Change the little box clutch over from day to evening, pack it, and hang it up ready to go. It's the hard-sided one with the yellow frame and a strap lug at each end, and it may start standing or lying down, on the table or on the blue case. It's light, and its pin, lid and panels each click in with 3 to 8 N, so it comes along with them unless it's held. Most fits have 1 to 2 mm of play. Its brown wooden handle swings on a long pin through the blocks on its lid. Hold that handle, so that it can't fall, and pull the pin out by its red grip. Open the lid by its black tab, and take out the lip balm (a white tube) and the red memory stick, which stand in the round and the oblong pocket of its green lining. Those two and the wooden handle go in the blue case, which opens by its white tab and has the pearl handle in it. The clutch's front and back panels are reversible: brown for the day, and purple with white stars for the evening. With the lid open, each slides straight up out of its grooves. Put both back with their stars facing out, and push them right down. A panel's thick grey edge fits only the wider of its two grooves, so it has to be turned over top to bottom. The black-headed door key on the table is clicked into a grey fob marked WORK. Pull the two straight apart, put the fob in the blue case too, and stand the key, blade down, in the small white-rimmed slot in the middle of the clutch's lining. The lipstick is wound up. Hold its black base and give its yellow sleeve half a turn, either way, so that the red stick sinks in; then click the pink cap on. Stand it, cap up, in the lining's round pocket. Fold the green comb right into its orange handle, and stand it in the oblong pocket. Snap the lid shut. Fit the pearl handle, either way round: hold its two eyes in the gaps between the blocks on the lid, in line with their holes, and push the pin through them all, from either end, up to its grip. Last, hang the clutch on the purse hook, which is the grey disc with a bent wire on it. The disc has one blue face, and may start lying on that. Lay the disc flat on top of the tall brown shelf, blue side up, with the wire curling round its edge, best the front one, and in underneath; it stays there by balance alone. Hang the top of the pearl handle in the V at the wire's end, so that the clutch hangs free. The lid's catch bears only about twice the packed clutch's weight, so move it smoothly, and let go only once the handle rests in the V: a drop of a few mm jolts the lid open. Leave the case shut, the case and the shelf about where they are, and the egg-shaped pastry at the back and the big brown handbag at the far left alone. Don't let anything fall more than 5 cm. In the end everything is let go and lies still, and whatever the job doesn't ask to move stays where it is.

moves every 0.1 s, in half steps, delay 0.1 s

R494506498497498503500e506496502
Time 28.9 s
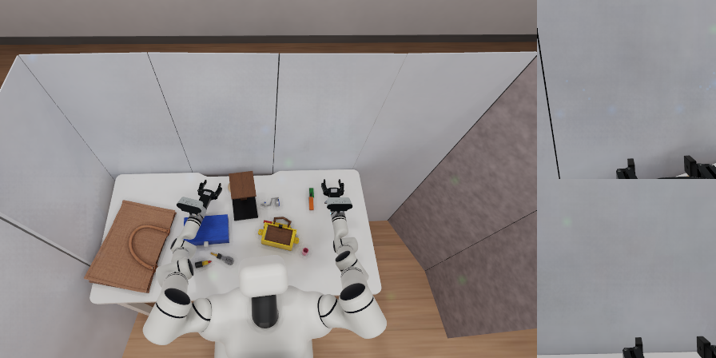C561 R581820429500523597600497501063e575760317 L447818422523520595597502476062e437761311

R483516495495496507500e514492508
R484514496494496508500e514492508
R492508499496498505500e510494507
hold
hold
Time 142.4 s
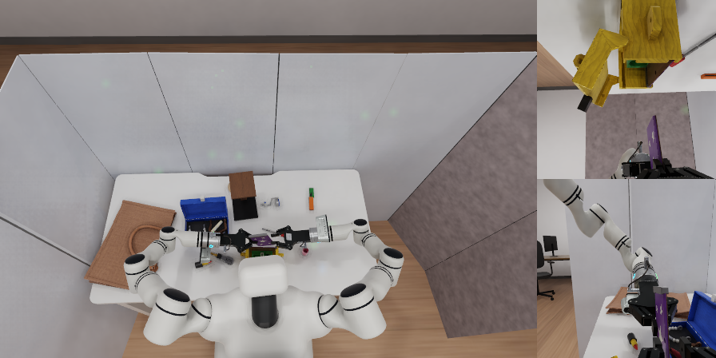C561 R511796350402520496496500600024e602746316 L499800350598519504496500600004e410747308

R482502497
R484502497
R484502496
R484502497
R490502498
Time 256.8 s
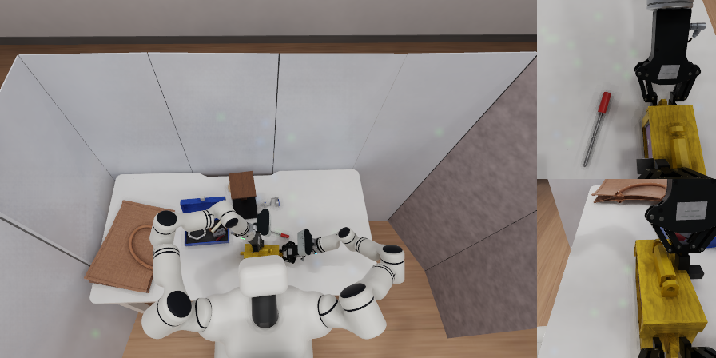C561 R521838347428569501501500600024e604743317 L503827354533594500499500400000e431724335

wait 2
R526474505500504500500 L484460497
R550448510500508500500 L468418499
R541454532501522503500 L476436505
R516470550502532505500 L491476507
R499478549501536507500
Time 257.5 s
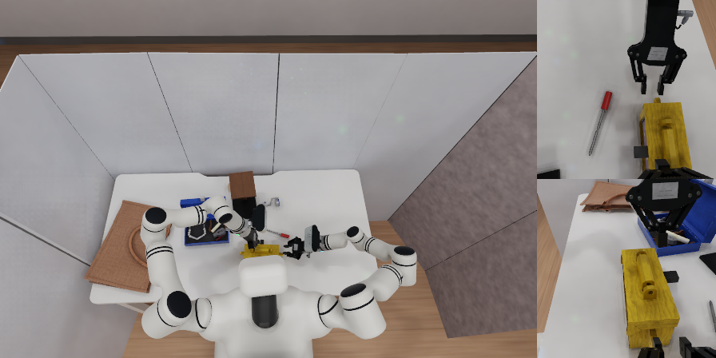C561 R526830352427568509511499599024e610738315 L499817354534594500499500400000e426717334

R494480550501538507500
R494480550499536506500
R494478550497536507500
R495478552497536507500
R496478550496534505500
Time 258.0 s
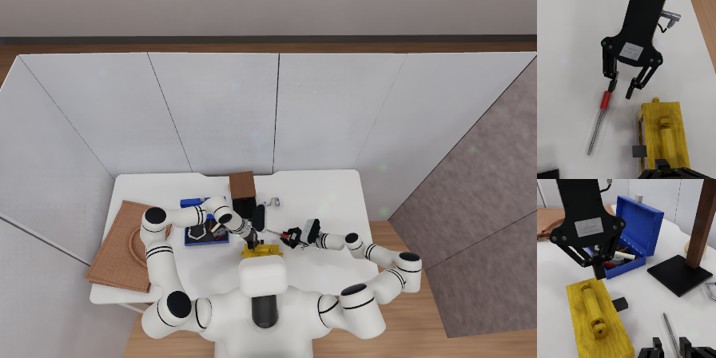C561 R524825365430563532543502590024e612738311 L499817353533594500499500400000e426717334

R494480550494534504500
R491480553497534503500
R490484554496534500500
R486488553491532501500
R483486556491532501528
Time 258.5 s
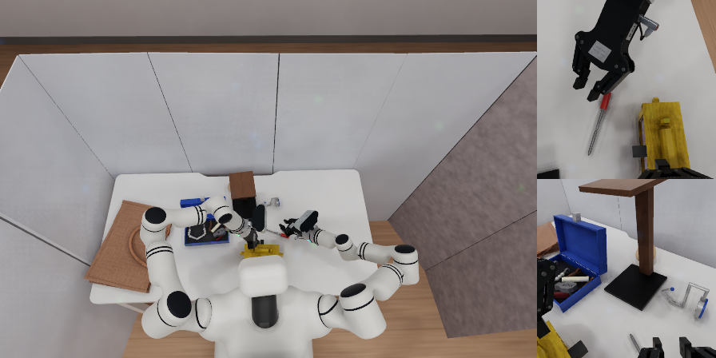C561 R524822378442565549570508571024e609736317 L499817353533594500499500400000e426717334

R485490555492532499528
R483492551491532496518
R483492551489532495505
R482490532494516498500e463490530
R486492529497514497500e466494523
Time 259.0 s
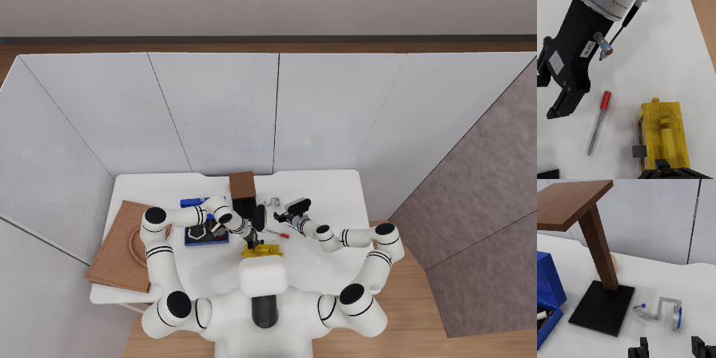C561 R521820391459571558587511548052e597730331 L499817353533594500499500400000e426717334

R496502529491522496500
R490496533493520495500
R491494520496510498500
R494498515496508498500
R497500516497510497500
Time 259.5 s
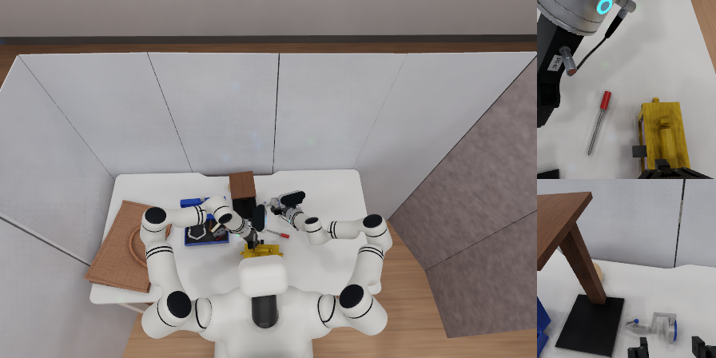C561 R520820397469575559593511535052e588728336 L499817353533594500499500400000e426717334

R494496519497510497500
R494498515496510498500
R497498516497510497500
R496500514497510497500
R495498513499508497500
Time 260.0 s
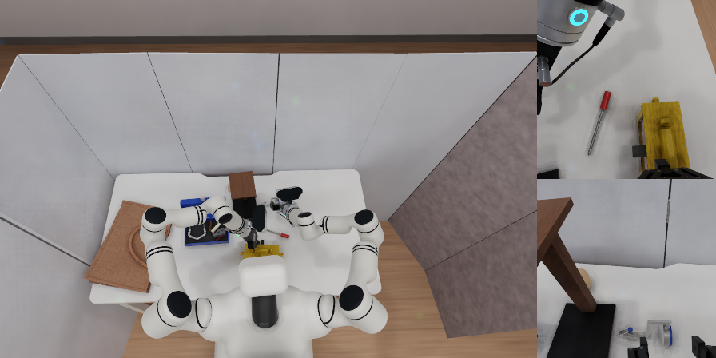C561 R520820400477578559596509525052e582726339 L499817353533594500499500400000e426717334

R497498507
hold
hold
hold
R495522517
R487540529
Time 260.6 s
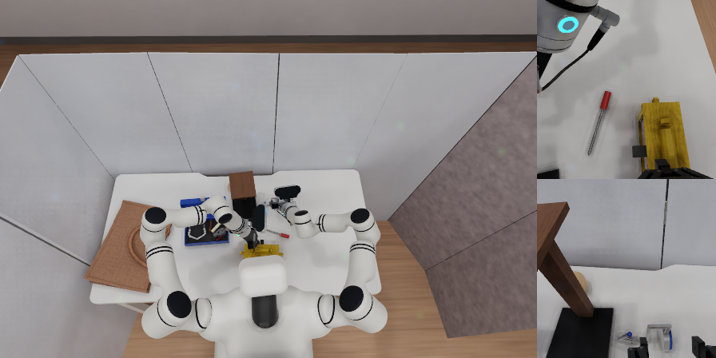C561 R519820403479578559597508523052e579726340 L499817353533594500499500400000e426717334

R488534519497502501500
R484528513
R488526517
R489526515
R489522511
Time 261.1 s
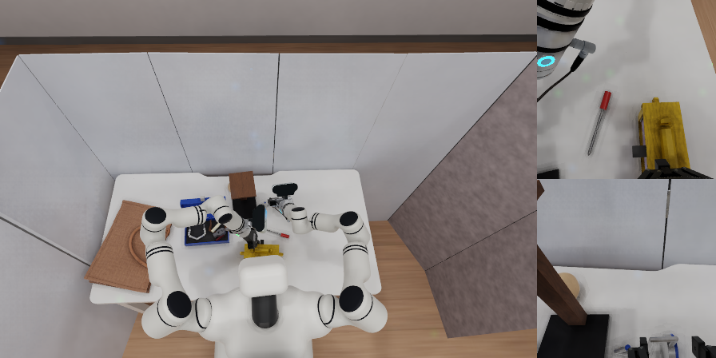C561 R518828408480578559597508522052e572731340 L499817353533594500499500400000e426717334

R490516509
R492514508
R493512506
R495512507
R495512507
